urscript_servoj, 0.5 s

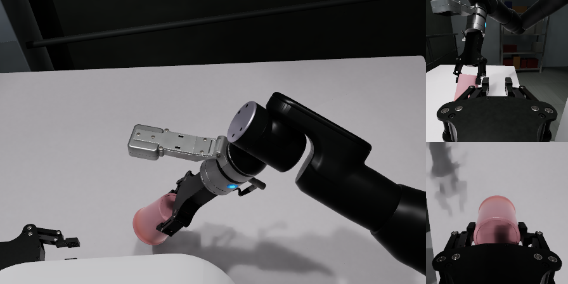R joints 52 37 -55 -109 29 68 44, 379 -14 147, 8 53 -84, 95 -30 -10, 55. L joints -39 81 73 -103 -68 -31 -61, 297 131 202, 2 -100 0, -100 -2 0, 23. Camera -4 -48 918, 55 -5 -83, -9 -100 0
servoj([0.9043, 0.6388, -0.9570, -1.8995, 0.4981, 1.1905, 0.7702]) # right
rq_move(45) # right
servoj([-0.6773, 1.4164, 1.2755, -1.7949, -1.1900, -0.5429, -1.0575]) # left
rq_move(168) # left

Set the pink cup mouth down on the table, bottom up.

servoj([1.6276, 0.4027, -1.7770, -1.5848, 1.5069, 1.1881, 0.0881]) # right
rq_move(199) # right
rq_move(166) # left
